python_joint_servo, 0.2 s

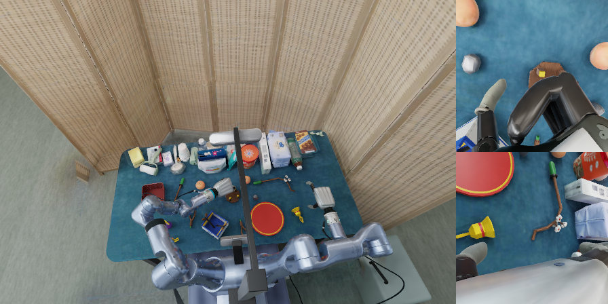R joints 5 -66 3 -93 -86 82 -5, 328 -401 174, 44 45 -78, 87 -2 49, 105, tips -13 65 141, -17 159 142, -32 80 99, -43 85 79, -59 88 69. L joints -65 -84 -6 -84 79 37 53, 435 28 87, 15 -3 -99, 31 -95 8, 75, tips 18 79 135, 31 146 145, 27 81 76, 46 85 70, 60 86 57. Camera -117 35 1324, 54 -3 -84, -8 -100 -2
right.servo_j([0.082, -1.146, 0.054, -1.626, -1.510, 1.435, -0.080])
right.gripper.move(0.105)
right.move_thumb(-0.013, 0.065, 0.141)
right.move_index(-0.017, 0.159, 0.142)
right.move_middle(-0.032, 0.080, 0.099)
right.move_ring(-0.043, 0.085, 0.079)
right.move_little(-0.059, 0.088, 0.069)
left.servo_j([-1.137, -1.474, -0.108, -1.467, 1.375, 0.647, 0.925])
left.gripper.move(0.075)
left.move_thumb(0.018, 0.079, 0.135)
left.move_index(0.031, 0.146, 0.145)
left.move_middle(0.027, 0.081, 0.076)
left.move_ring(0.046, 0.085, 0.070)
left.move_little(0.060, 0.086, 0.057)

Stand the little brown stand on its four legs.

left.servo_j([-1.273, -1.554, -0.098, -1.309, 1.451, 0.552, 0.815])
